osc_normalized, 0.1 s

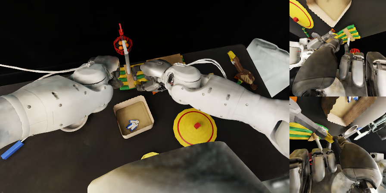R 545 -5 113, 7 52 -85, -100 3 -7, 13, tips -50 -80 196, -48 -102 197, -28 -75 100, -8 -78 94, 10 -86 82. L 545 54 167, 7 -18 -98, 99 13 4, 14, tips -44 84 192, -43 105 192, -26 77 97, -6 80 93, 13 86 84. Camera 180 34 788, 41 -8 -91, -20 -98 0

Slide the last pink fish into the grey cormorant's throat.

[0.000, 0.002, -0.013, -0.072, -0.002, -0.002, 1.00, 0.000, 0.000, 0.000, 0.000, 0.000, 0.000, 0.000, 0.000, 0.000, 0.000, 0.000, 0.000, 0.000, 0.000, 0.000, 0.000, 0.000, 0.000, 0.000, 0.000, 0.000, 0.68, 0.000, 0.000, 0.000, 0.000, 0.000, 0.000, 0.000, 0.000, 0.000, 0.000, 0.000, 0.000, 0.000, 0.000, 0.000]
